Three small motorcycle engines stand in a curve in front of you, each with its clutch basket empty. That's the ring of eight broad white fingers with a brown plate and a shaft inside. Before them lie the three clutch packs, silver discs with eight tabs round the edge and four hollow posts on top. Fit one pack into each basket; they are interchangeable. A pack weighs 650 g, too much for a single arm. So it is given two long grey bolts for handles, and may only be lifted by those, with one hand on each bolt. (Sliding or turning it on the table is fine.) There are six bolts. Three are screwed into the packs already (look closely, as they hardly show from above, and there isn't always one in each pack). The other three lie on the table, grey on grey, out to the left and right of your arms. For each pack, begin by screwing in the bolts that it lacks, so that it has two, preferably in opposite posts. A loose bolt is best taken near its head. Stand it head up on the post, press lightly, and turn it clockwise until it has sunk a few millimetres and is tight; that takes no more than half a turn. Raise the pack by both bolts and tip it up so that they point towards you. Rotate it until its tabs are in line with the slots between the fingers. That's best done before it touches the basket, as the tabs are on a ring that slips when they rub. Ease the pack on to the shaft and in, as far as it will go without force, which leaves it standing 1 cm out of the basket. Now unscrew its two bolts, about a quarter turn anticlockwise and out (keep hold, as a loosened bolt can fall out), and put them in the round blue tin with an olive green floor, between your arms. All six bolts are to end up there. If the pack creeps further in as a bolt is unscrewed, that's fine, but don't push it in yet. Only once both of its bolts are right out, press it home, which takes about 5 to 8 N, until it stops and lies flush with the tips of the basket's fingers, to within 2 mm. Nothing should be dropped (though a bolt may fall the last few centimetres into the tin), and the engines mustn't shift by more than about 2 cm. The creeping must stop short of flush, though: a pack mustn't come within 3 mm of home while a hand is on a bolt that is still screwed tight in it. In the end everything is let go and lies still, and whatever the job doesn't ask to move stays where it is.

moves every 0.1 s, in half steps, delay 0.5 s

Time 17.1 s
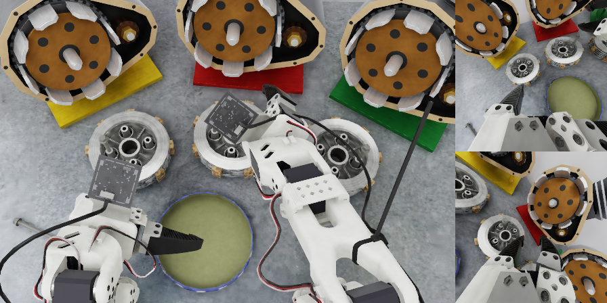C565 R510615325479554581550434557028 L473618295507564577596517478113

R492508502491418424500
R494510498491416428500
R496508495490412433500
R498508489488408436500
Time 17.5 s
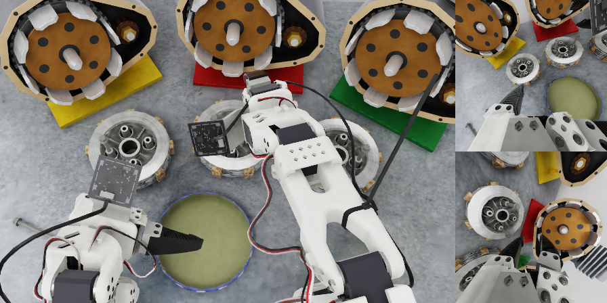C565 R507616329483571568460432561028 L473618295507564577596517478113

R502508487487406440500
R504508483486404447500
R504506481485402451500
R509504480484400455500
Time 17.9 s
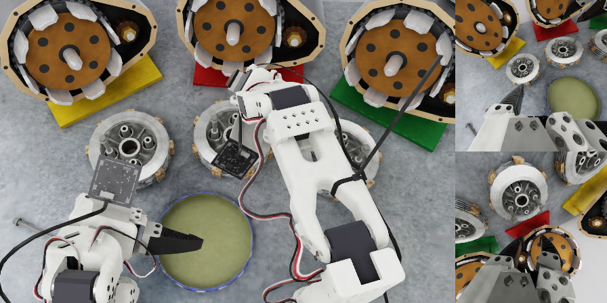C565 R505617328487583554406473519028 L473618295507564577596517478113

R510504478482398459500
R512502475480396465500
R514500473480394469500
R507502486487440484500
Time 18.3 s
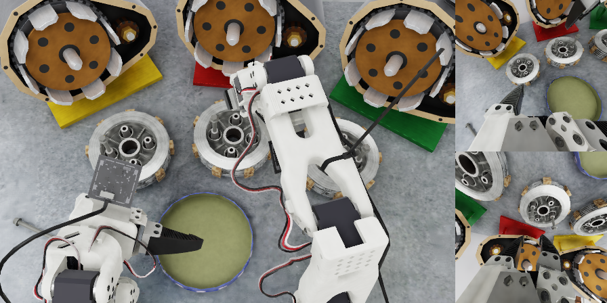C565 R505618324491592537413511452028 L473618295507564577596517478113

R502504497495486497500
R501504498
R499502497
R499504497
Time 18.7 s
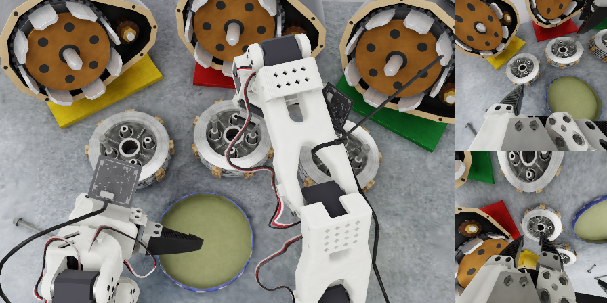C565 R508618318495598519476517404028 L473618295507564577596517478113

R501504498
R501504498
R499504497
hold
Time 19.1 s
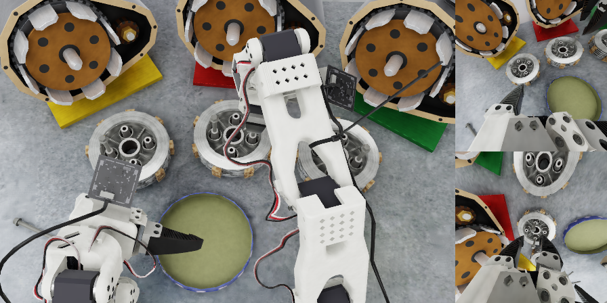C565 R508618318496598518482517403028 L473618295507564577596517478113

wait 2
R499506502
R499514502498498499500
R497526501492498497500
R496534499489496498500
R496538495491496496500
R497534493494496498500
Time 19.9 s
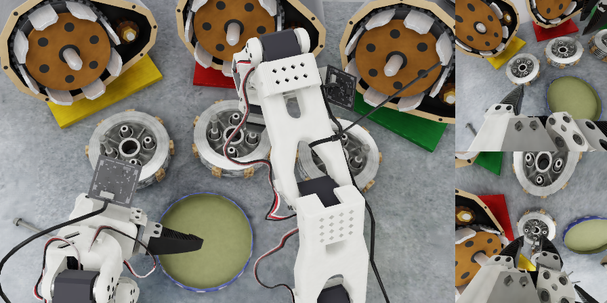C565 R508619318496598517482516403028 L473618295507564577596517478113

R495522487496494499500
R490506483502492501500
R492498490504494501472
R495498497500496500472
